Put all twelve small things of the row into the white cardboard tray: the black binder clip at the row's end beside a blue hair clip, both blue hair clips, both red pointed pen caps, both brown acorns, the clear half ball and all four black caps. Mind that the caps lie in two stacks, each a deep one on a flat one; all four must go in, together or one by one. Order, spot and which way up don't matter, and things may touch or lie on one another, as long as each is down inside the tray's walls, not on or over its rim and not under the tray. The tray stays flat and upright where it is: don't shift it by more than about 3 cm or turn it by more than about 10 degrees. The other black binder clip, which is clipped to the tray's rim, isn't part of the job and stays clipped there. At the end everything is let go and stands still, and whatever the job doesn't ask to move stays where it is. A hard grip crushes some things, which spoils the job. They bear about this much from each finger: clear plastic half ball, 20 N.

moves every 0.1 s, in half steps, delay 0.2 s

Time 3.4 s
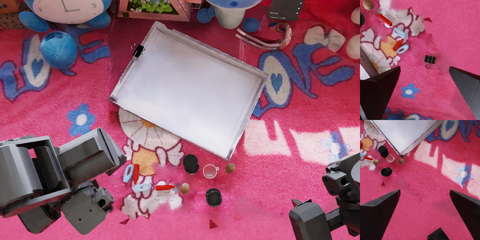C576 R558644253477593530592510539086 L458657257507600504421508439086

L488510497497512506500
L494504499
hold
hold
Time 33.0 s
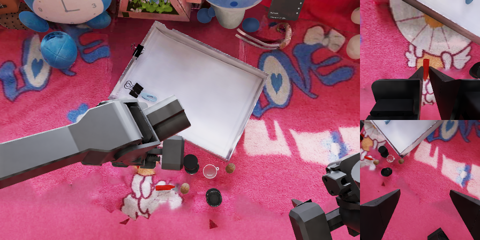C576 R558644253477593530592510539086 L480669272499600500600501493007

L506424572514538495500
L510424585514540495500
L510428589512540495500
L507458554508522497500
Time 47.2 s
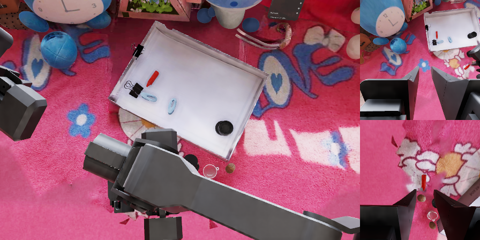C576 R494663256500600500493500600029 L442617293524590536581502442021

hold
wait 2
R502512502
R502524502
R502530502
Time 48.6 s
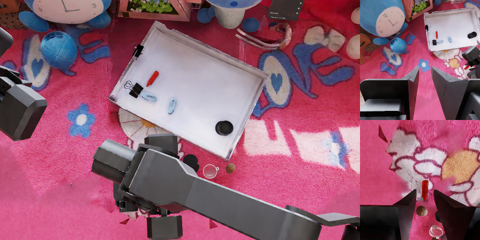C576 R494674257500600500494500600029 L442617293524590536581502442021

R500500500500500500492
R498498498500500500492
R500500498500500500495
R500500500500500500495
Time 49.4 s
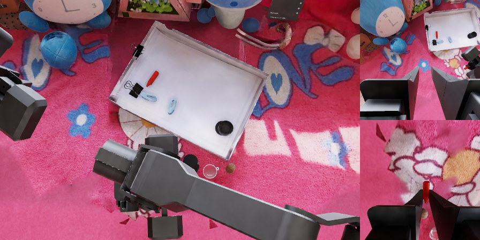C576 R494675257500600500494500600008 L442617293524590536581502442021

R500500500500500500506
R500478500
R500458500
R505434514500484500500
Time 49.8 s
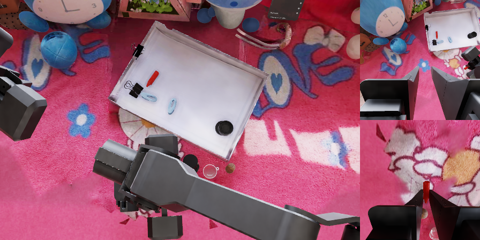C576 R494674257500600500494499600007 L442617293524590536581502442021

R514426525500466500500
R526422548502458500500
R536424563502460500500
R545426574502460500500
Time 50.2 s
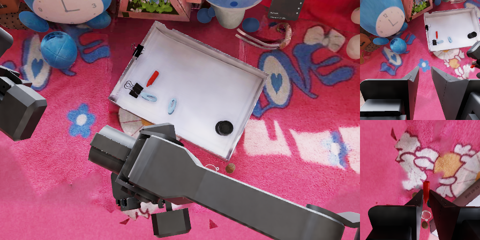C576 R496662260500600500479500598007 L442617293524590536581502442021

R545430578502460500500
R526458548502476500500
R509486515502492500500
R500502496
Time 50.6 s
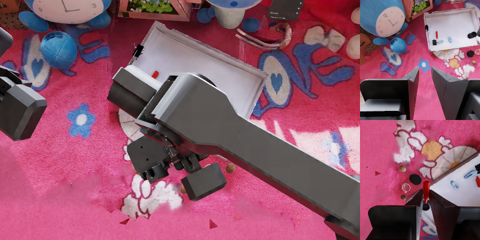C576 R504648275499600500454499589007 L442617293524590536581502442021

hold
hold
hold
hold
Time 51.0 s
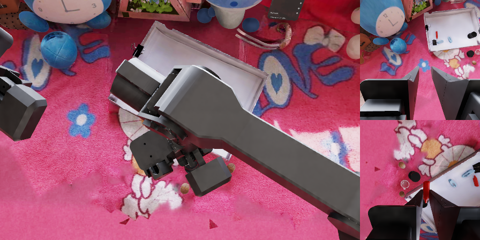C576 R504647275499600500453499588007 L442617293524590536581502442021

R501514512
R512550539500494500500
R526594566500490500500
R541618577500488498500
R544610568500490498500
R534574545500494500500
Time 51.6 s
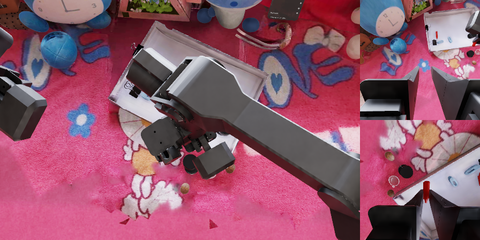C576 R508659284499600501449499586007 L442617293524590536581502442021

R516532517
R502508502
hold
hold
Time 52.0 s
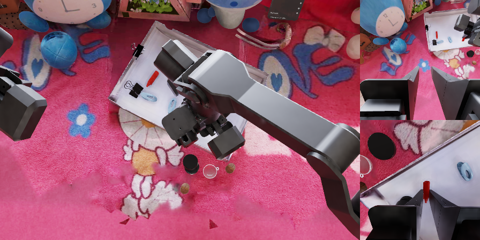C576 R514672291499600500446499584007 L442617293524590536581502442021

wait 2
R500506500
R502512500
R500508500500500500515
R500504500500500500515
R498484502500500500509
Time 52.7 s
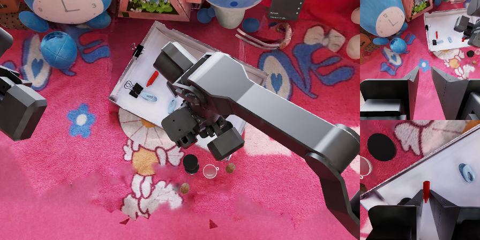C576 R513673291499600500446499584010 L442617293524590536581502442021

R500470500
R495452486502484500512
R493446468502468500512
R485444447502458500505
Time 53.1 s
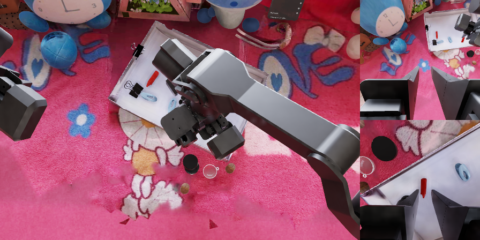C576 R513670291500600500445500584025 L442617293524590536581502442021

R484448435500458500500
R490470457500476500500
R497492486500492500500
hold
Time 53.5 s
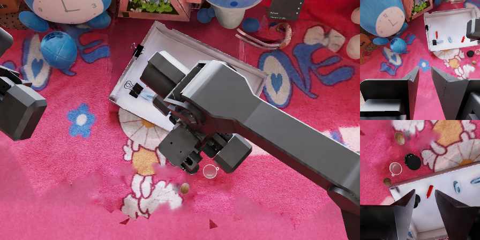C576 R510659281499600500425499567033 L442617293524590536581502442021

hold
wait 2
R487504471500492500500
R467518405500474500500
R460532349500460500500
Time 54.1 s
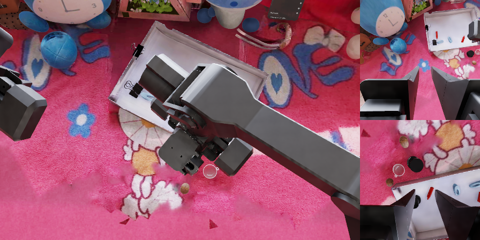C576 R510659280499600500424499565033 L442617293524590536581502442021

R476530368500466500500
R492514436500484500500
R499500488
R500500500
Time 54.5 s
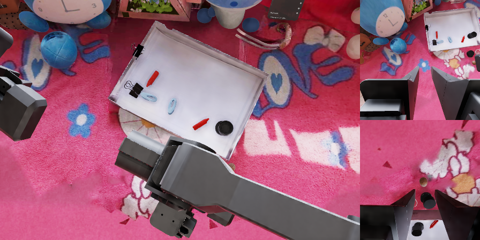C576 R504663257499600500412499547033 L442617293524590536581502442021

hold
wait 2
R500512502
R500524502500498500500
R500530502
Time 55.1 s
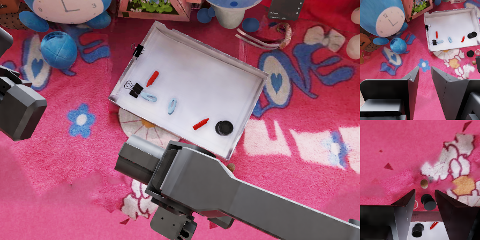C576 R504664256499600500412499547033 L442617293524590536581502442021

R500530502500496500500
R500530500
R500532500
R500526502500498500500
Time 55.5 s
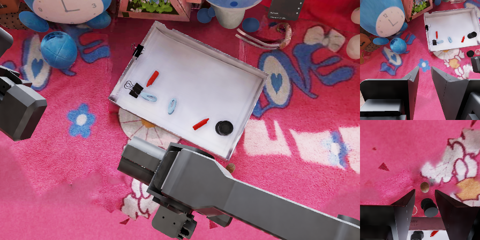C576 R504669257499600500411499546033 L442617293524590536581502442021

R500518500
R500514500
R500508500500500500495
R500504500500500500495
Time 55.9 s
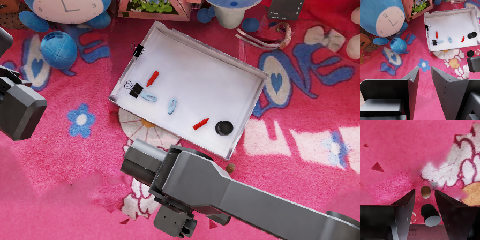C576 R504674257499600500411499545033 L442617293524590536581502442021

R500502500500500500492
R500502500500498500492
R500502500500500500492
R502502500500500500492
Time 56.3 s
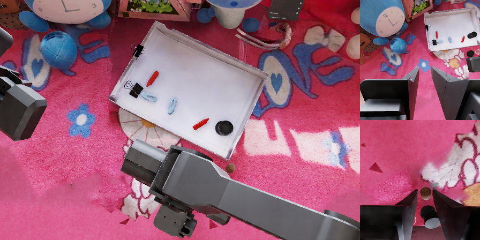C576 R504674257499600500411499545022 L442617293524590536581502442021

R500500500500500500495
R500500500500500500493
R500500500500500500493
R500500500500500500495
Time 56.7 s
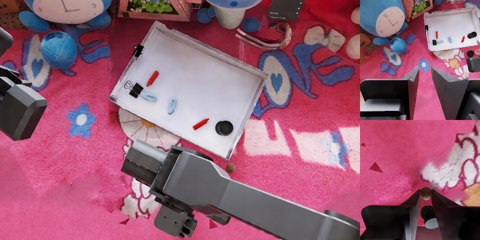C576 R504674257499600500410499544016 L442617293524590536581502442021

R500500500500500500494
R500500500500500500495
R500500500500500500495
R500478500500500500506
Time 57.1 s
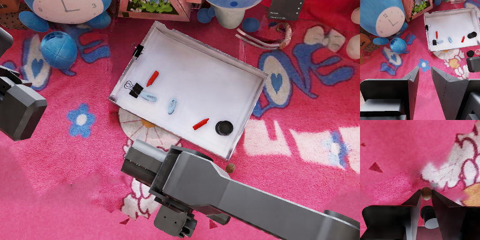C576 R504674257499600500410499544014 L442617293524590536581502442021

R500456500
R505436516500516500500
R511426531500532500500
R519424551500540500500
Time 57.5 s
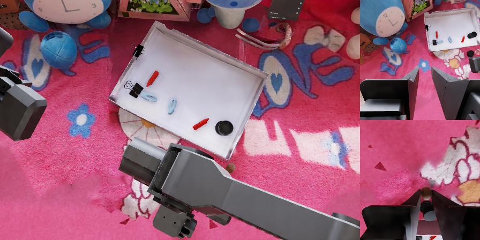C576 R504669257499600500411499546015 L442617293524590536581502442021

R523428560500540500500
R516458539500524502500
R505484512500508502500
hold
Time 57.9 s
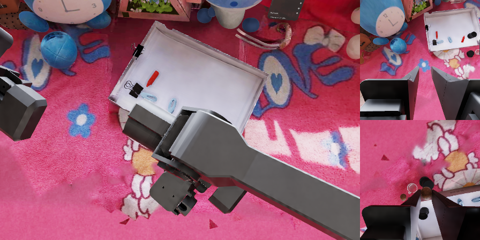C576 R508655267499600501425499566015 L442617293524590536581502442021

hold
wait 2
R502508522
R513532573500502500500
R534560631500506498500
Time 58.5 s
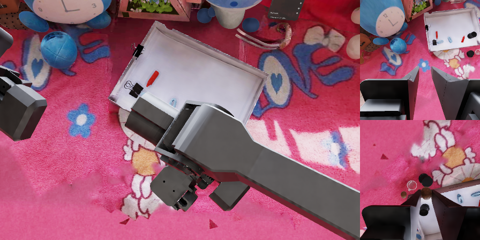C576 R508655268499600501426499568015 L442617293524590536581502442021

R557578662502506498500
R568576651502504500500
R555554601
R526524542
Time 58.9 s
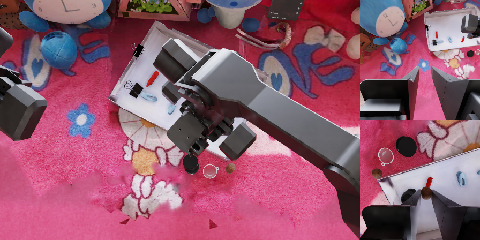C576 R516667292499600501429499570015 L442617293524590536581502442021

R503504506
hold
hold
hold
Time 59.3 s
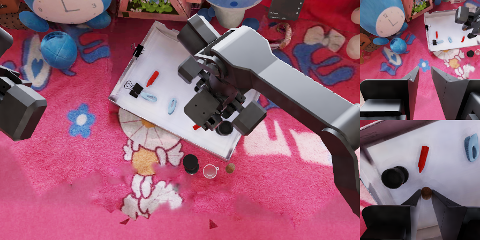C576 R521672301499600501429499570015 L442617293524590536581502442021

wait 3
R500506500
R502512502
R502510500500502498516
R502506500500502498516
R500488500500500500509
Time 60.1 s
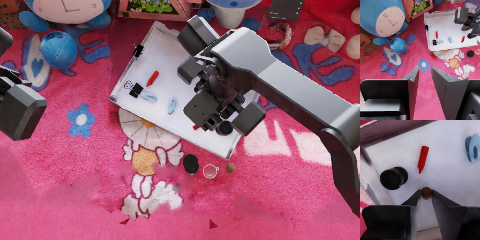C576 R521673301499600501429499570018 L442617293524590536581502442021

R500474500
R497462488509512507514
R498458474515526513514
R496458460520534516506
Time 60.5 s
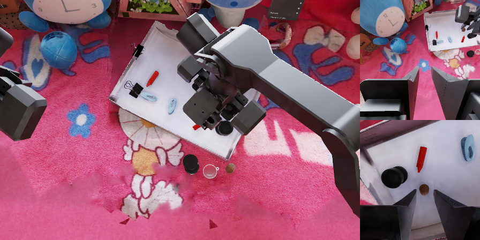C576 R521670301499600502430498571033 L442617293524590536581502442021

R495458448520532516500
R497476466511518509500
R499494488502506502500
hold
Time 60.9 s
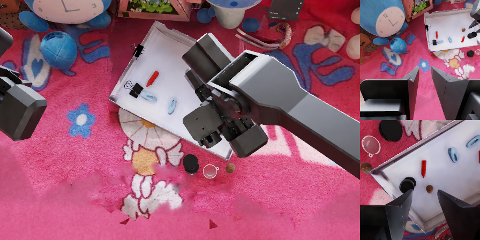C576 R520661293491598515446482583043 L442617293524590536581502442021

hold
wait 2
R497500484502500500500
R490498451504504502500
R484500407504510504500
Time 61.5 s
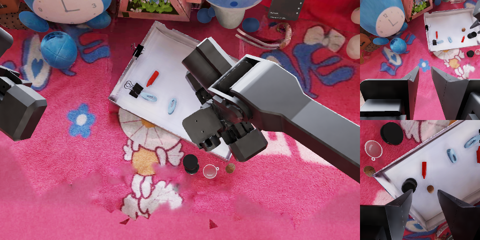C576 R520661292491598516447481583043 L442617293524590536581502442021

R485502381507512505500
R495506378507512507500
R505508395505510508500
R510508433503508506500
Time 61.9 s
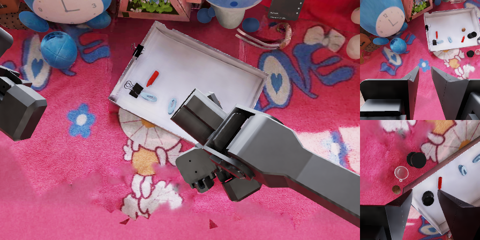C576 R518661274490597521453477585043 L442617293524590536581502442021

R506502473
R502500496
hold
hold
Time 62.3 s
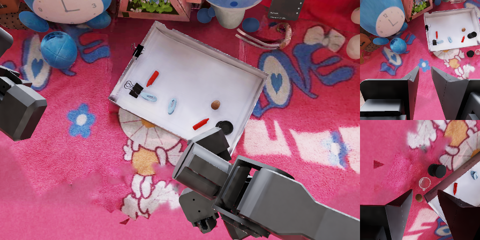C576 R519662262488596523457474586043 L442617293524590536581502442021

hold
R498512504
R497522506
R497530508
R497530508
R497530508
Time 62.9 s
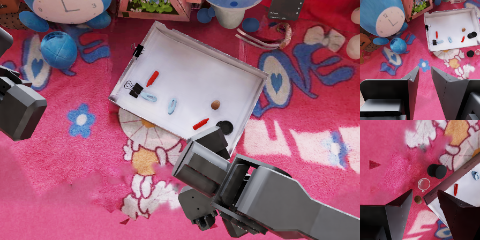C576 R518664263487596524457473586043 L442617293524590536581502442021

R497530506
R499524506
R498518504
R498516502
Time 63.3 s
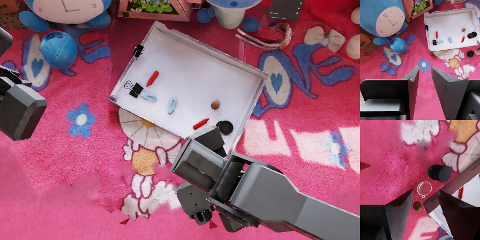C576 R518670265488596524458473586043 L442617293524590536581502442021

R500510500500500498495
R500504500500500498495
R500500500500500500495
R500500500500500500495
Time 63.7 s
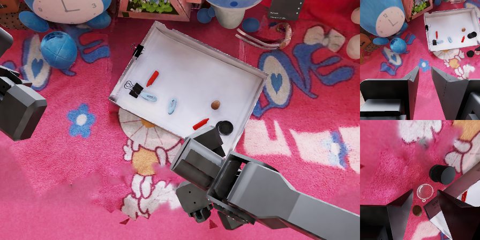C576 R517672265488596524457473586038 L442617293524590536581502442021

R502502500500500500495
R500500500500500500495
R500502498500500500495
R500500500500500500496
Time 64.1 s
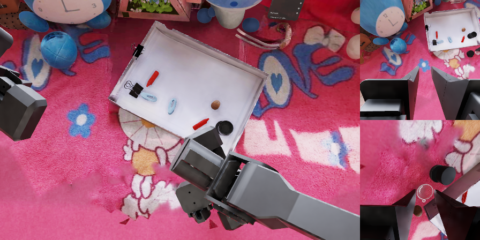C576 R517672265488596524457473586029 L442617293524590536581502442021

hold
hold
hold
R502482496
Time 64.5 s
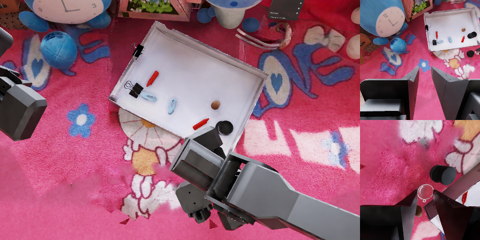C576 R517673265488596524457473586025 L442617293524590536581502442021

R503464492
R499446506
R496438520
R490436541
R484440550
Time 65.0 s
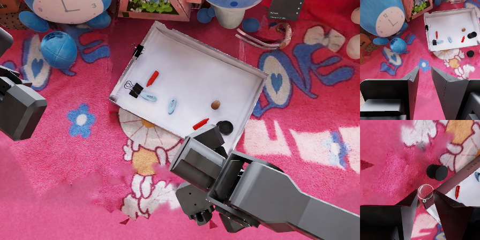C576 R517665266488596524457473586025 L442617293524590536581502442021

R489464533
R497488510
hold
hold
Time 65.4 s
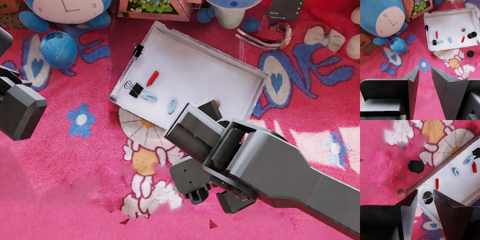C576 R515655273488596524457473586025 L442617293524590536581502442021

hold
R495504512
R480514544
R465528579
R459544606
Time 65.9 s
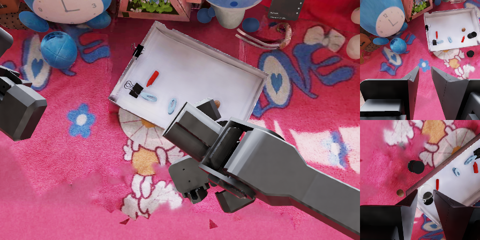C576 R514656275489596524457474586025 L442617293524590536581502442021

R466554615
R475552603
R486538568
R495518529
